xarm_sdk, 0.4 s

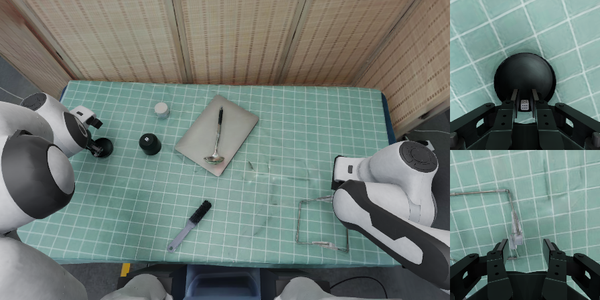R 329 -361 131, 1 0 -100, 97 -25 0, 46. L 487 492 28, -1 -1 -100, -49 -87 1, 17. Camera 164 6 885, 36 0 -93, 2 -100 1
right.set_servo_cartesian([328.8, -361.2, 131.3, 179.7, -0.2, 75.6])
right.set_gripper_position(459)
left.set_servo_cartesian([487.5, 491.9, 28.4, 179.4, 0.2, -29.3])
left.set_gripper_position(167)

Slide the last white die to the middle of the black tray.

right.set_servo_cartesian([338.8, -360.1, 137.9, 180.2, 0.1, 75.6])
right.set_gripper_position(850)
left.set_servo_cartesian([482.5, 494.1, 27.4, 179.5, -0.2, -29.4])
left.set_gripper_position(173)
